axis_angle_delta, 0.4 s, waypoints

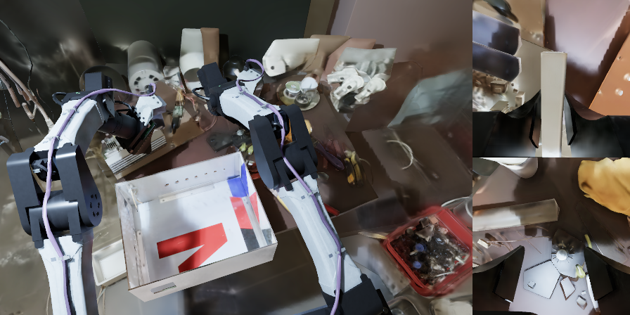R 610 -182 86, 51 -56 -65, -78 -62 -9, 86. L 543 113 111, 23 -52 -82, -92 -40 -1, 28. Camera -10 -3 797, 54 -14 -83, -26 -97 0

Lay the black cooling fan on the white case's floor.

right position: -0.3 0.0 -2.3; rotation: -0.68 0.40 -0.61 3.1; gripper: 8.6
left position: 1.0 -0.3 5.4; rotation: -0.10 -0.99 -0.12 5.8; gripper: 0.0
